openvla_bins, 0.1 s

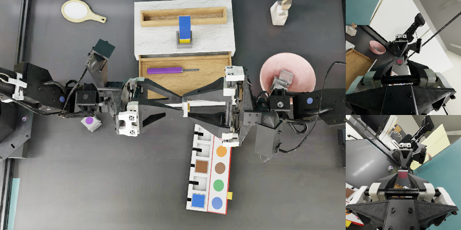R 37 -16 621, -99 -2 11, -4 -86 -50, 31. L 9 -19 621, 100 2 -2, -3 52 -85, 45. Camera 804, -4 -24 -97

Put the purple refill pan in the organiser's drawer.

132 129 129 119 139 127 80 118 128 131 131 115 132 180
